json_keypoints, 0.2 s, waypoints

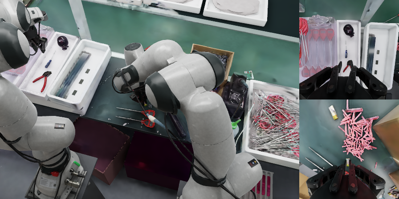R 414 59 14, -13 -16 -98, 77 -64 0, 13. L 438 574 229, 10 1 -100, -2 -100 -1, 37. Camera -240 -148 1151, 51 14 -85, 26 -96 0
{"right": {"points": [429.8, 78.1, 131.7, 401.6, 69.8, 14.2, 427.2, 48.8, 14.2]}, "left": {"points": [426.2, 573.2, 348.7, 437.4, 545.4, 229.1, 438.3, 602.4, 229.5]}}

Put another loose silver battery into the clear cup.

{"right": {"points": [429.0, 76.8, 131.5, 405.2, 64.0, 14.2, 420.9, 51.3, 14.1]}, "left": {"points": [426.3, 573.3, 348.8, 437.4, 545.8, 229.2, 438.3, 601.9, 229.5]}}
